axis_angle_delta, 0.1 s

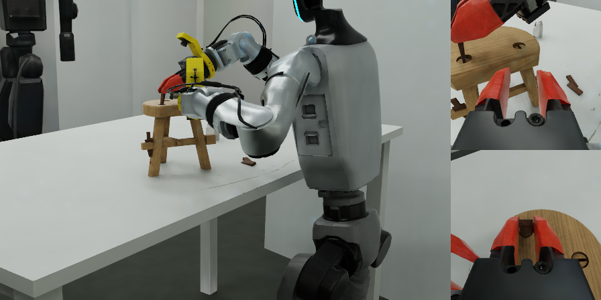R 316 133 186, 35 82 -44, 90 -43 -9, 12. L 241 124 160, 63 -75 -18, -76 -65 0, 25. Camera -548 1095 352, 57 -79 -23, -81 -59 1

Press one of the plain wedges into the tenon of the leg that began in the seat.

right position: -0.1 0.1 -0.6; rotation: -0.86 0.50 0.09 1.1; gripper: 0.0
